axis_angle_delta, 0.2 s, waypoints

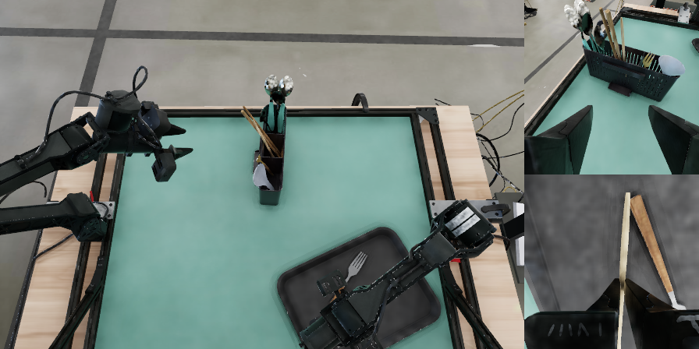R -211 -173 47, 8 -15 -99, 90 43 0, 4. L 156 206 221, 30 -75 -58, -93 -38 1, 50. Camera -298 21 1016, 42 0 -91, 0 -100 -1

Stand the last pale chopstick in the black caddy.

right position: 0.0 -0.1 1.3; rotation: -0.49 -0.74 0.46 0.2; gripper: 0.0
left position: 0.0 0.0 0.0; rotation: 0.80 0.42 0.42 0.1; gripper: 5.0
